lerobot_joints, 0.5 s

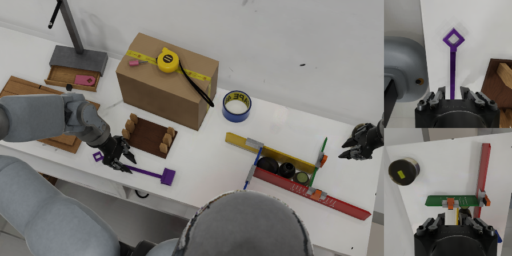R joints 46 57 -119 84 -114 9 41, 522 -193 166, 3 33 -94, -100 7 0, 29. L joints -25 -16 116 -88 148 9 -36, 337 361 13, 2 -41 -91, 100 4 0, 32. Camera -80 18 1300, 42 15 -90, 34 -94 0
{"right_j1.pos": 45.9, "right_j2.pos": 57.3, "right_j3.pos": -119.2, "right_j4.pos": 83.8, "right_j5.pos": -114.0, "right_j6.pos": 8.8, "right_j7.pos": 40.9, "right_grip.pos": 29, "left_j1.pos": -25.4, "left_j2.pos": -16.0, "left_j3.pos": 115.7, "left_j4.pos": -88.3, "left_j5.pos": 147.9, "left_j6.pos": 9.3, "left_j7.pos": -36.0, "left_grip.pos": 31}

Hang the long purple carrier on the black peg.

{"right_j1.pos": 45.9, "right_j2.pos": 57.3, "right_j3.pos": -119.2, "right_j4.pos": 83.8, "right_j5.pos": -114.0, "right_j6.pos": 8.8, "right_j7.pos": 40.9, "right_grip.pos": 30, "left_j1.pos": -25.4, "left_j2.pos": -15.8, "left_j3.pos": 115.5, "left_j4.pos": -88.3, "left_j5.pos": 147.9, "left_j6.pos": 9.2, "left_j7.pos": -36.4, "left_grip.pos": 25}
